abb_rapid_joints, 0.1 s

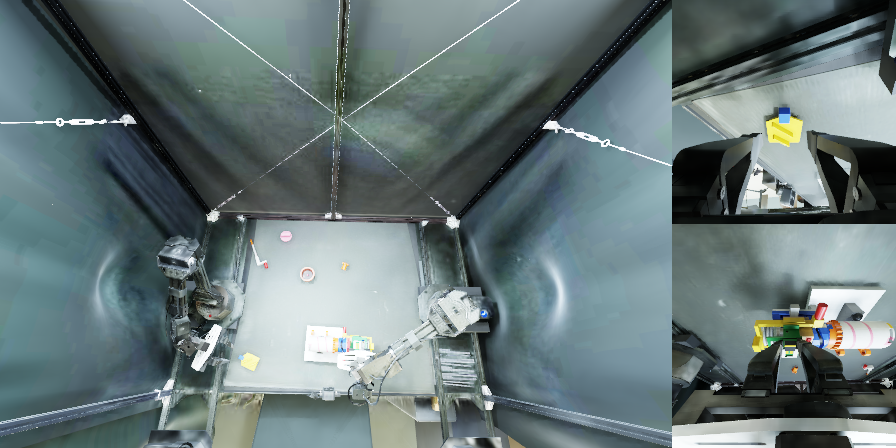R joints 32 18 -1 -13 80 -51, -176 -97 136, 25 1 -97, 3 100 1, 19. L joints -100 -22 67 42 47 70, -188 385 67, -17 -47 -87, 94 -35 0, 39. Camera -196 16 1252, 43 -2 -90, 1 -100 3
T_ROB_R: MoveAbsJ [31.8,17.9,-0.6,-13.4,79.7,-51.4], vmax, fine, tool0;
T_ROB_R: g_MoveTo 18.7;
T_ROB_L: MoveAbsJ [-100.1,-21.9,67.5,41.7,46.8,69.6], vmax, fine, tool0;
T_ROB_L: g_MoveTo 38.5;

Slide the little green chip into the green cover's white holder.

T_ROB_R: MoveAbsJ [30.9,17.8,-0.5,-13.8,80.4,-51.4], vmax, fine, tool0;
T_ROB_R: g_MoveTo 5.7;
T_ROB_L: g_MoveTo 38.9;
